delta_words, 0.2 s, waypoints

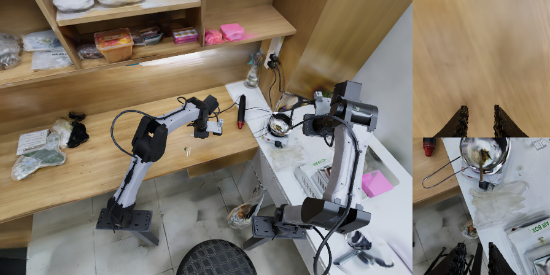R 371 595 431, 1 89 47, 100 3 -6, 20. L 5 868 581, 9 99 12, -2 13 -99, 23. Camera 917, 2 84 55, 100 -3 0

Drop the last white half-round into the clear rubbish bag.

R left 1 near 1 tipaway 0 close 1 L left 34 down 6 away 21 tipnear 3 tipleft 3 open 1
